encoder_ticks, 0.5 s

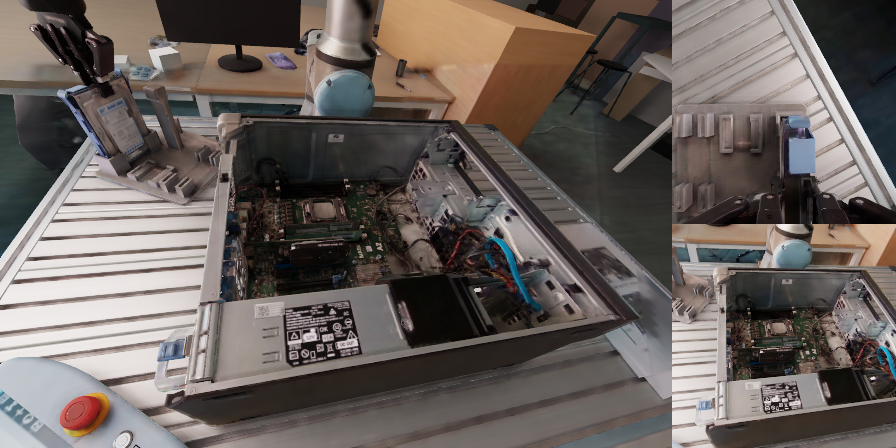R joints -2 -90 117 -117 -89 -243, 121 -451 157, 1 0 -100, -48 -88 -1, 22. Camera 693 -158 410, -63 23 -75, 20 97 13
2029,1020,3376,720,1039,-713,22

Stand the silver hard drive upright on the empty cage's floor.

2029,994,3336,782,1039,-715,0
